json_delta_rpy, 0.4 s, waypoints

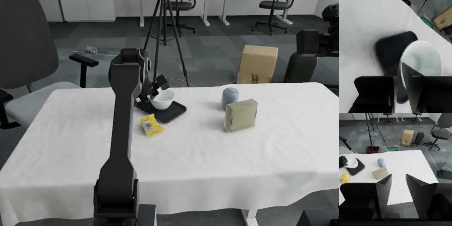R 351 -253 367, 76 -2 -64, -1 -100 1, 32. L 601 247 59, 50 -11 -86, 40 -85 34, 4. Camera -318 136 612, 83 2 -56, 3 -100 1

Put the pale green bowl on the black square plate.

{"right": {"position": {"x": 0.4, "y": 0.4, "z": -0.8}, "rotation": {"roll": 0.1, "pitch": 0.0, "yaw": 0.0}, "grip": 0.35}, "left": {"position": {"x": -1.2, "y": -0.8, "z": -11.4}, "rotation": {"roll": 0.3, "pitch": 0.2, "yaw": 0.1}, "grip": 0.31}}
